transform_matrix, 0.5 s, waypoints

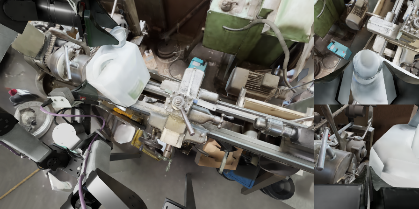R 330 181 212, 92 31 22, 32 -95 2, 0. L 464 98 300, 35 -82 -45, -92 -40 2, 49. Camera 222 -195 648, 21 26 -94, 36 -92 -18
right matrix: -0.218 0.316 0.923 0.330 -0.047 -0.948 0.314 0.181 0.975 0.025 0.222 0.212; gripper: 0.000
left matrix: 0.196 -0.917 0.347 0.464 -0.408 -0.398 -0.822 0.098 0.892 0.019 -0.452 0.300; gripper: 0.049

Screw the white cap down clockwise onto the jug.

right matrix: -0.221 0.298 0.929 0.332 -0.050 -0.955 0.294 0.176 0.974 0.019 0.226 0.213
left matrix: 0.140 -0.959 0.248 0.463 -0.433 -0.285 -0.855 0.107 0.890 0.013 -0.455 0.293; gripper: 0.006
